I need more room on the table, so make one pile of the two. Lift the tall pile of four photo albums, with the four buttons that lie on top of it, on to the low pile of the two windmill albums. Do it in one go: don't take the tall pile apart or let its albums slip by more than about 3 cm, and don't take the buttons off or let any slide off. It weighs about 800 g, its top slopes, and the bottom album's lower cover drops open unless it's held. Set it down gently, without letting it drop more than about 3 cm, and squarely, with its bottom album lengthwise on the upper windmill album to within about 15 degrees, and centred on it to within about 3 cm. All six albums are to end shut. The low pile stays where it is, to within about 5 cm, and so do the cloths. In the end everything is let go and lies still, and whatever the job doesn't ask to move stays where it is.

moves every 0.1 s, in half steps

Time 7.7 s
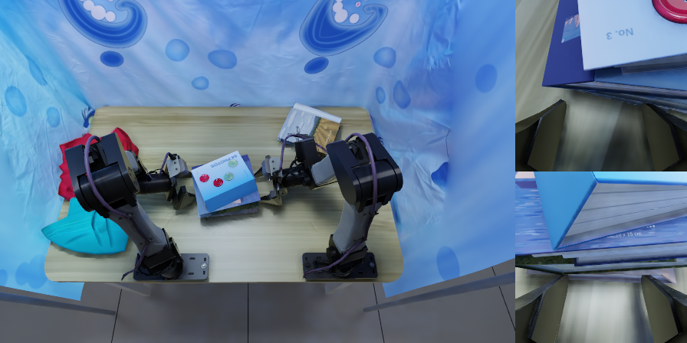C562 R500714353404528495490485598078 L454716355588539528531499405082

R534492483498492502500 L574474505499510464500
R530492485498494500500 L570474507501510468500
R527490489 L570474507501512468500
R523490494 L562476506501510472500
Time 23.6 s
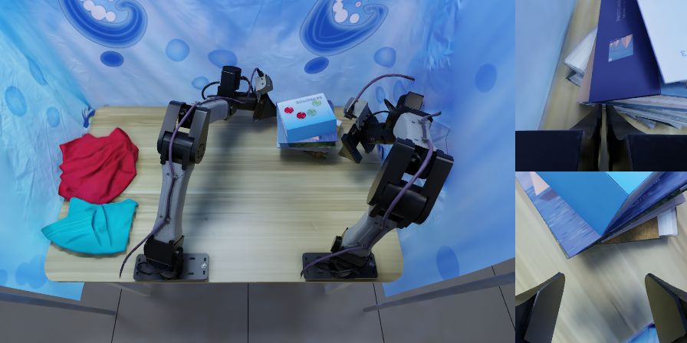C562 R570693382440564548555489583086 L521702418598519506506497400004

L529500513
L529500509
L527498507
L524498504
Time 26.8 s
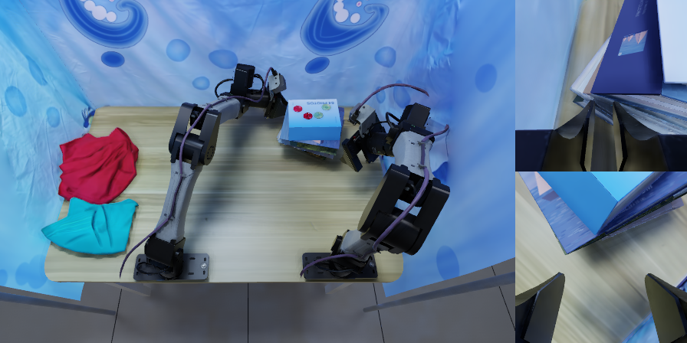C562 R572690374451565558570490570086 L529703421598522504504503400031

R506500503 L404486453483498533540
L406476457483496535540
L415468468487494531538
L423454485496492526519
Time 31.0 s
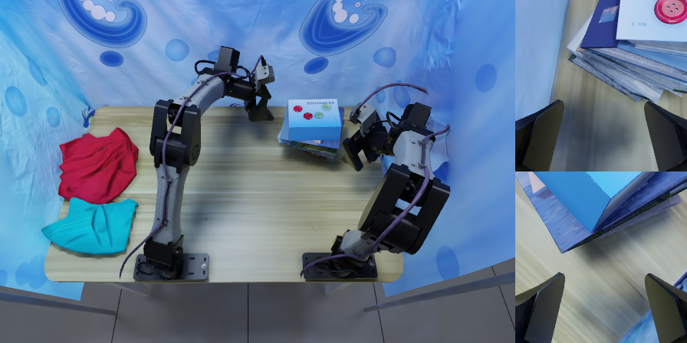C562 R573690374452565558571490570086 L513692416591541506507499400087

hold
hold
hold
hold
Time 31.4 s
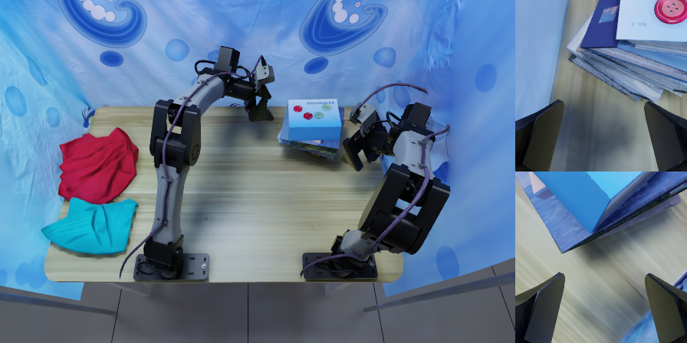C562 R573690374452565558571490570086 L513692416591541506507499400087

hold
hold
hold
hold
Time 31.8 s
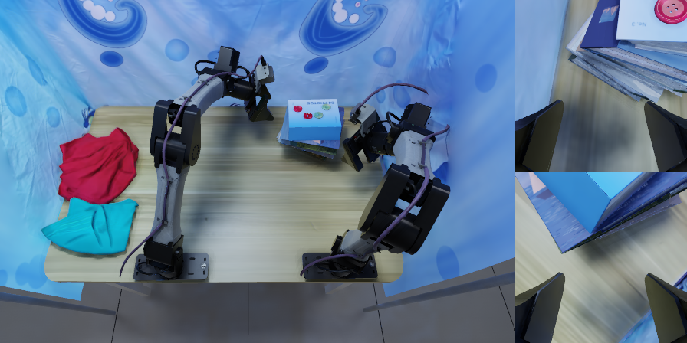C562 R573690374452565558571490570086 L513692416591541506507499400087

done
